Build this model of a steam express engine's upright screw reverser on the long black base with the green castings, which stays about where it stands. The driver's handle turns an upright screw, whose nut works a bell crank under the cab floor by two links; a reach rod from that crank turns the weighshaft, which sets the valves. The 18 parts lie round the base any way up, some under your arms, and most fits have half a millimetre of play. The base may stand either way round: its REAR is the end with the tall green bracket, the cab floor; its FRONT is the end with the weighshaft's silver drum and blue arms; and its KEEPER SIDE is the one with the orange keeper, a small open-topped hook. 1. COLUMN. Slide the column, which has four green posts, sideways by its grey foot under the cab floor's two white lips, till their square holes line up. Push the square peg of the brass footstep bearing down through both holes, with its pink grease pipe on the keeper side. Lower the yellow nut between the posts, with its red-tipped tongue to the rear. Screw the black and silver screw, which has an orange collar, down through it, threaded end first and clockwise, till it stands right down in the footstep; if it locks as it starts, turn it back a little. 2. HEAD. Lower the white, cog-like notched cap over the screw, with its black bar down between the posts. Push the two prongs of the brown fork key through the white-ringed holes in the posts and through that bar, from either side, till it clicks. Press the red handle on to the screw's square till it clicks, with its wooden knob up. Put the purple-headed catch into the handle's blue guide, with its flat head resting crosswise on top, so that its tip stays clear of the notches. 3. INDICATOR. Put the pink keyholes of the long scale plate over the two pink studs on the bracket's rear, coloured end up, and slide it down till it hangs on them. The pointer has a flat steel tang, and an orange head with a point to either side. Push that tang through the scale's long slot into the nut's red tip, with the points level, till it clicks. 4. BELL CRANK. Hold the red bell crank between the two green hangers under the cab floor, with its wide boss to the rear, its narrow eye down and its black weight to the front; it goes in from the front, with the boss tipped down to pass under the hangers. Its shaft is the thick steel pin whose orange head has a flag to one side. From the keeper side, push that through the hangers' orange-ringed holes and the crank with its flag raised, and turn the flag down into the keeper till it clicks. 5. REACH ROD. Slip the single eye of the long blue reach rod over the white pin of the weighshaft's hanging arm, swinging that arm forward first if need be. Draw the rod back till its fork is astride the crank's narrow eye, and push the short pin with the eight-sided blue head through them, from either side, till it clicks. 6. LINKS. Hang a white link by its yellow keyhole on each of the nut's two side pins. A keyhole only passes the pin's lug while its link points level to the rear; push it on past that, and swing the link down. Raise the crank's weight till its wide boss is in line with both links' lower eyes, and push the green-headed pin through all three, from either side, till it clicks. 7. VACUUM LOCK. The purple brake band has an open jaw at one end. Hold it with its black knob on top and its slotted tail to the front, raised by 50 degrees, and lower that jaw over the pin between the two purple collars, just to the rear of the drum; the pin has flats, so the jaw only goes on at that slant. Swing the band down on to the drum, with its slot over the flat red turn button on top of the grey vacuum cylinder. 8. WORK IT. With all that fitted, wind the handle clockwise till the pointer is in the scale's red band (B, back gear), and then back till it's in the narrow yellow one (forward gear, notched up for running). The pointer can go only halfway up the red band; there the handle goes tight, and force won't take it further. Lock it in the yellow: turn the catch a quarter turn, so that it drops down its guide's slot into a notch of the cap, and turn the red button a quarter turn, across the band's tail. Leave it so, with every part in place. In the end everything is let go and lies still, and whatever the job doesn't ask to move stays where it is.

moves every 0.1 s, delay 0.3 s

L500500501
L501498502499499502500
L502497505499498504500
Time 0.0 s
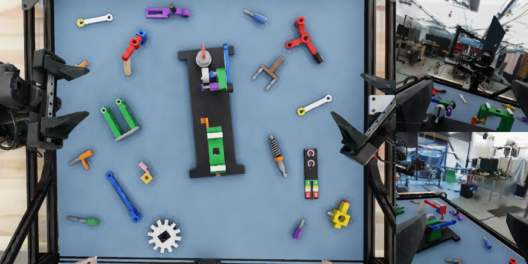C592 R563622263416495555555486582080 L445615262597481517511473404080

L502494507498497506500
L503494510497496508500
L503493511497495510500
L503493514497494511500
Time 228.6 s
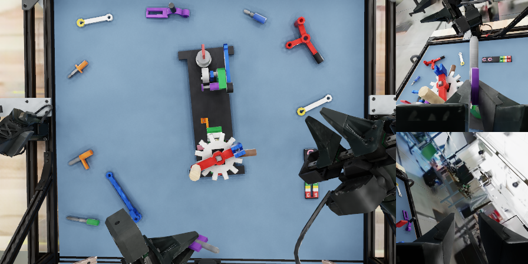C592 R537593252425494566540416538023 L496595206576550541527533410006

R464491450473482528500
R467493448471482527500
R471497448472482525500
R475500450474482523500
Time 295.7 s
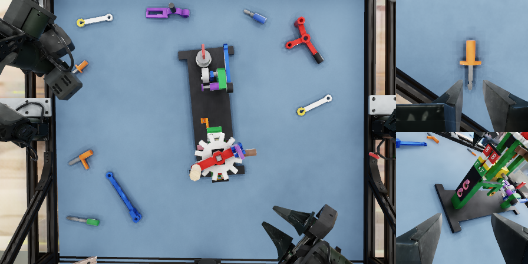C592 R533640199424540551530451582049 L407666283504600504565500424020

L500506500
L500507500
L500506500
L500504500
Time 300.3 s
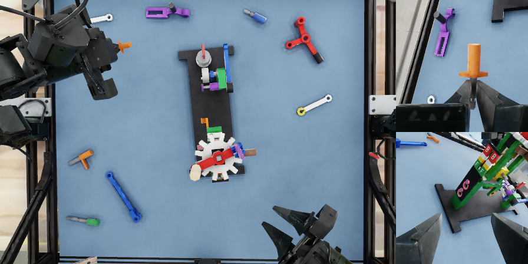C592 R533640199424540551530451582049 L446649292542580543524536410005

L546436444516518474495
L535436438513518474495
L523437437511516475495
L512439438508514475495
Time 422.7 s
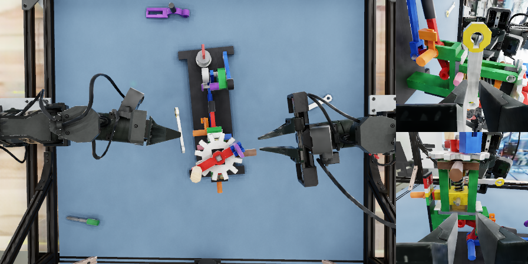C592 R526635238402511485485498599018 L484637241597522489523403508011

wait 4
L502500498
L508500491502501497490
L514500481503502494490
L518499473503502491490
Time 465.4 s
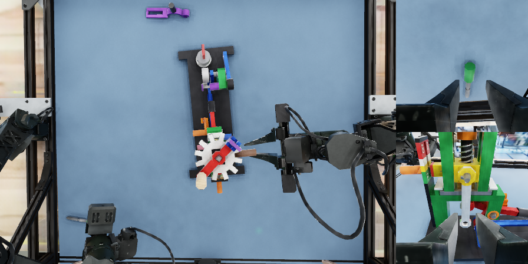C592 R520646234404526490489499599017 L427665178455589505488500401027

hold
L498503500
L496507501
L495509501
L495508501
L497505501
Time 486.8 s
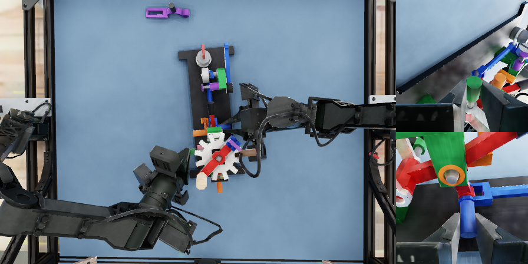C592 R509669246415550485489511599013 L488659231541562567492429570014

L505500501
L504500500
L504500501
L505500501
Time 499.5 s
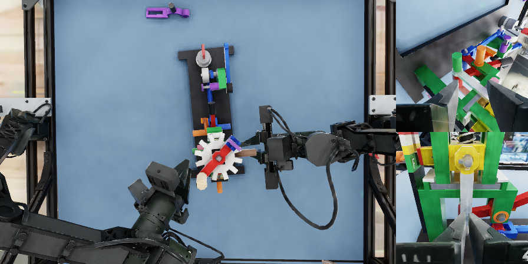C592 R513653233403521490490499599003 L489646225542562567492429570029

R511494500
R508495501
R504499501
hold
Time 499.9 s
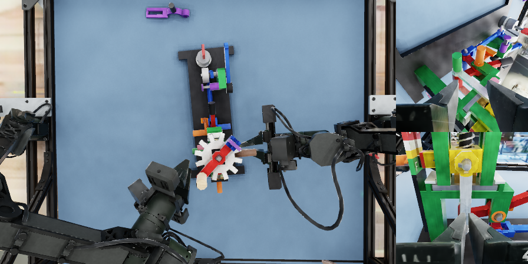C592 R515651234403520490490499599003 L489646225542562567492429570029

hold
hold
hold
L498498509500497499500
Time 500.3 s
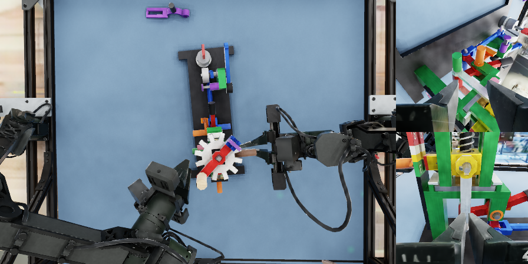C592 R517650234403521490490499599003 L489646225542562567492429570029

L494490531498490493500
L486484559498482487500
L477481575498477483500
L469483575498477482500
L468487564499479484500
L476493541500486489500
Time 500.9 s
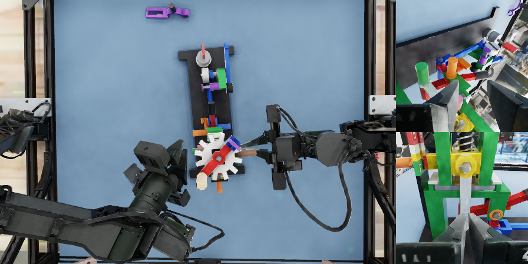C592 R517650234403521490490499599003 L485642240537558572472433569029

L489497516500494495500
L497499503
hold
hold
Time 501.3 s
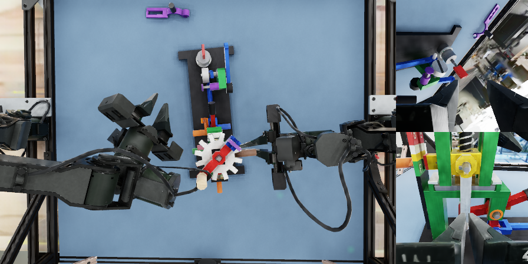C592 R517650234403521490490499599003 L474637262529552580444441559029

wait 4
L501503504498498499500
L505509517492491493500
L508518534486483487500
L511523550481475481500
L511526561479471477500
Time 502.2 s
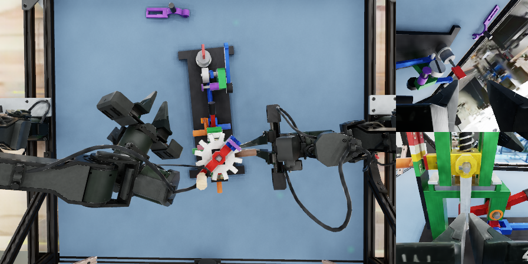C592 R517650234403521490490499599003 L474637263528553580441444558029

L509526568479469474500
L505524569482470474500
L500519566485473476500
L497514553489479480500
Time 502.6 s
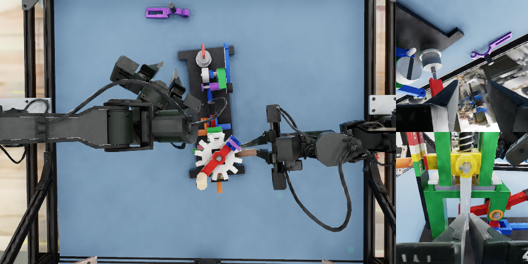C592 R517650234403521490490499599003 L477647284518566573412477543029

L497508533493487487500
L499504513498495495500
L500501502
hold
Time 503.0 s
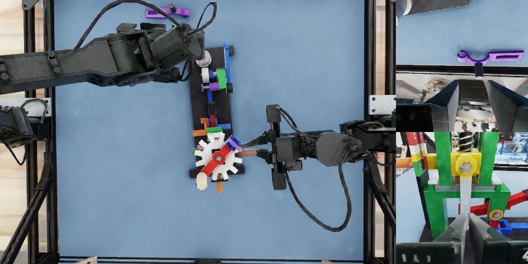C592 R517650234403521490490499599003 L477654307516574565401512511029

hold
hold
hold
hold
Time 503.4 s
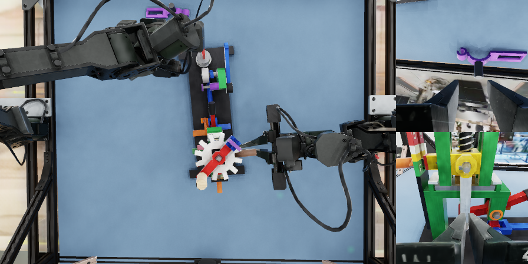C592 R517650234403521490490499599003 L477654309516574565401515508029

hold
hold
L498503507502499502500
L494510521507496505500
L492512524508496507500
L496505514505498504500
L500501503
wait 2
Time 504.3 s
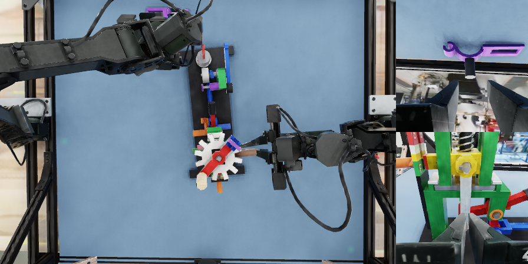C592 R517650234403521490490499599003 L475658316509570571400507505029

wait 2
L501502503
L501505506
L501506507500499500500
L501507507
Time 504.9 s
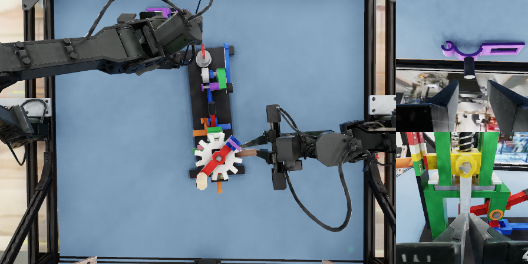C592 R517650234403521490490499599003 L475658316509570571400507506029

L501503504
L501503503
L501504504
L501505505
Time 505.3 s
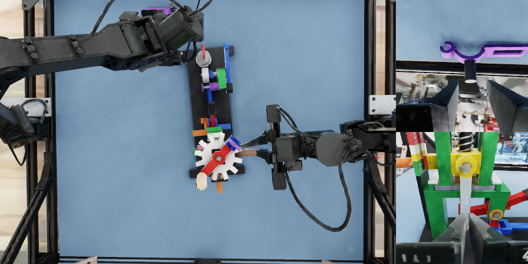C592 R517650234403521490490499599003 L475660318508570571400507504029

L500505505
L500503503
L501502503
L501502503
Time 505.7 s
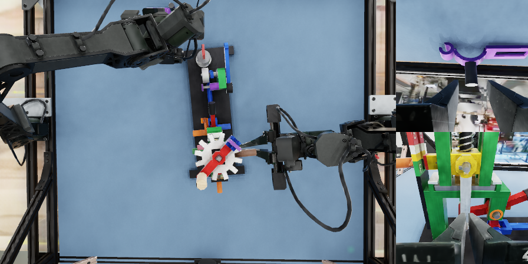C592 R517650234403521490490499599003 L475662320508570571400507504029

L501503504
L501504504
L501503503
L500503503
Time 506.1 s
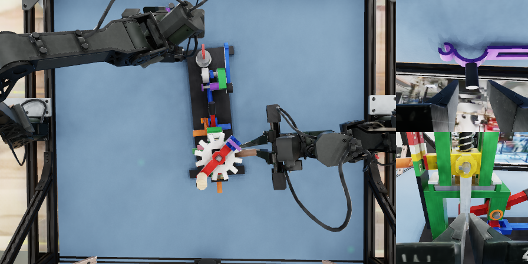C592 R517650234403521490490499599003 L476663321508570571400507504029

L500504503
L500504504
L500503504
L501502503
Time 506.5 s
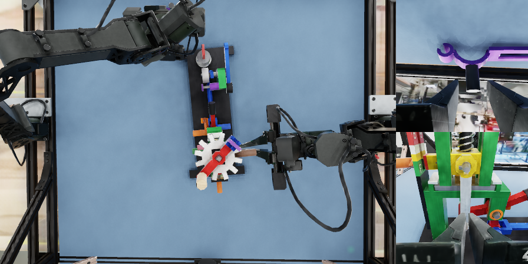C592 R517650234403521490490499599003 L476664323508570571400507504029

L500501502
hold
hold
hold
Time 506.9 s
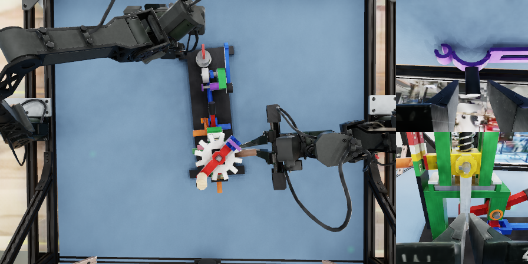C592 R517650234403521490490499599003 L476665324508570571400507504029

L500501499501500500471
L500501500501500500471
L499501500500500500483
L499500501500500500487
L500500500500500500487
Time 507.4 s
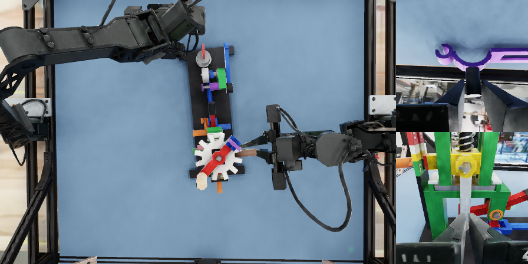C592 R517650234403521490490499599003 L476665324508569572400507504015

L500500500500499500487
L500488500
L499476500
L500470500
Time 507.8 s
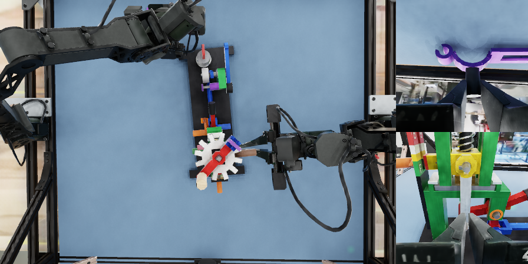C592 R517650234403521490490499599003 L476665324508569572400507504014

L500471501
L500482500
L500493500
hold
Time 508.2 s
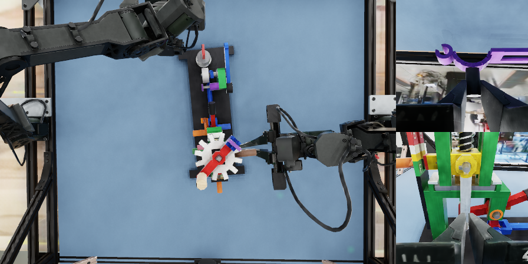C592 R517650234403521490490499599003 L476657324508570571400507504014

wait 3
R499500501
R498500504500501499500
R496499506500501498500
R494498510501502496500
R493497513501503495500
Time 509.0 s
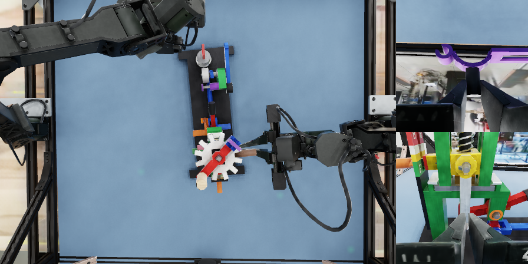C592 R517650234403521490490499599003 L476654324508569572400507504014

R493497515501504494500
R493495517501504494500
R494493520501504493500
R496490522500504493500
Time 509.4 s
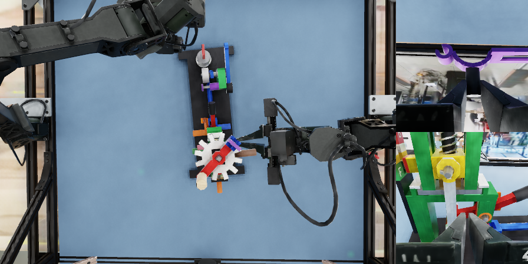C592 R514650238404527494494498600003 L476654324508569572400507504014

R499489524500505492500
R502488524500505492500
R505486524500505492500
R509485524500505492500
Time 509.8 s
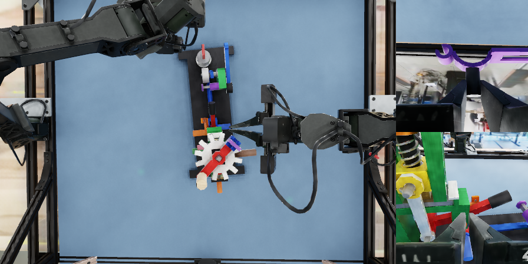C592 R512647247407536500500498600003 L476654324508569572400507504014

R512484523499505492500
R514484521499505493500
R516485518499505493500
R518485515499505493500
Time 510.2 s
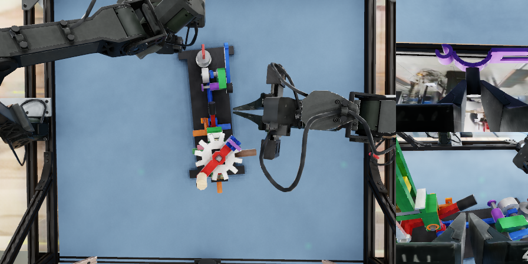C592 R514641257412546507507497600003 L476654324508569572400507504014

R518487513498504494500
R516488511498503495500
R514491508499502496500
R511493505500502497500
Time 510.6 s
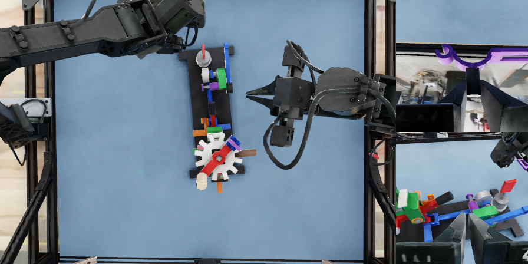C592 R520635264417555513514498599003 L476654324508569572400507504014

R507496503
R503498501
hold
hold
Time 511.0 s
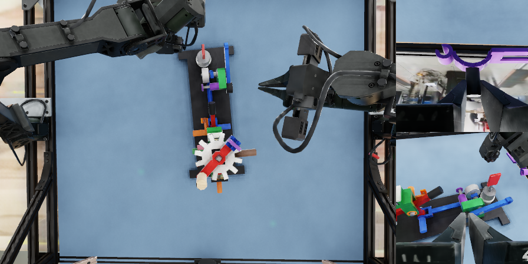C592 R525631267421559514517499599003 L476654324508569572400507504014

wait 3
L502498500500499497490
L503496499500497494490
L504495497499495491490
L505493497499493489490
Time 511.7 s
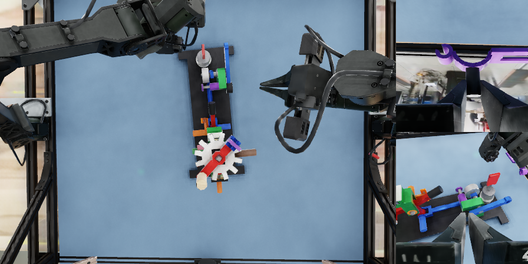C592 R526631267421559514517498599003 L476654324508569572400508504014

L507491496499492486490
L508489495499490484490
L508488494499489482490
L509486493498488480490
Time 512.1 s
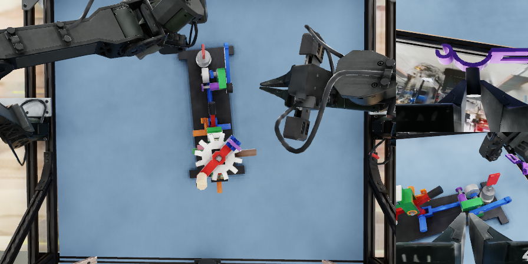C592 R526631267421559514517498599003 L477652323511568572402521496014

L509485493498487478490
L510484492497487476490
L510484492496486474490
L510483491496486473490
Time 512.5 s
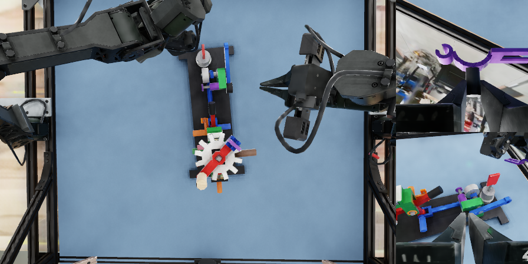C592 R526631267421559515517498599003 L481646321517565574413545481014

L510483490495486473490
L510482489494487473490
L510481490493487472490
L510480490492487471490
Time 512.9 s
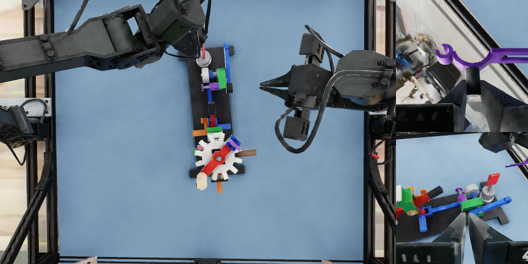C592 R526631267421559515517498599003 L486640318525561575439571464014

L510481489492487472490
L509481489492488472490
L508482489491489473490
L507482489490490474490
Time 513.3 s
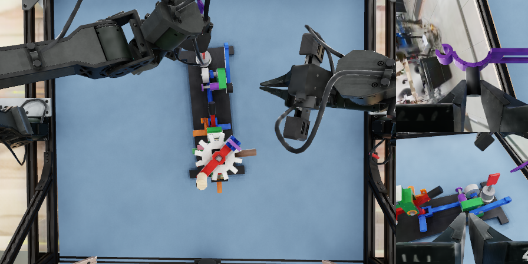C592 R526631267421559515517498599003 L490632314534555576478583449014

L507483489491490475490
L507484490491491476490
L506484490491492477490
L505486491491493480490
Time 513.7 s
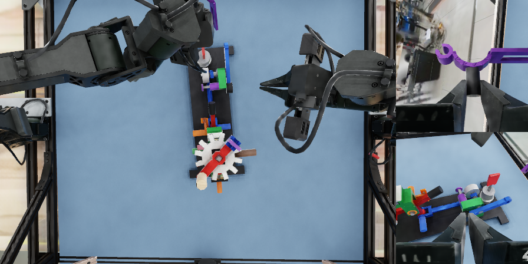C592 R526631267421559515517498599003 L493624310541550576518578439014

L504488491492494482490
L503490493493495484490
L503491494494496486490
L502492496495497489490
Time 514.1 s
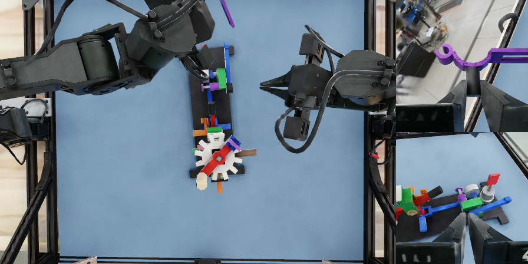C592 R526631267421559515517498599003 L495618306547545576547560435014

L501494496496498493490
L501498497498499496490
hold
hold
